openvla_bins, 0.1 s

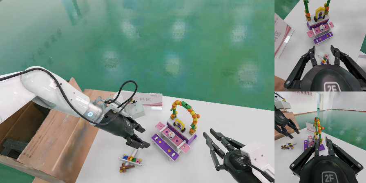R 244 144 553, -35 -50 79, 91 -37 17, 23. L 30 180 637, 64 47 60, 25 62 -74, 64. Camera 719, -12 -64 -76

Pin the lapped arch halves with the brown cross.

129 128 127 128 128 128 61 119 139 126 128 114 149 167
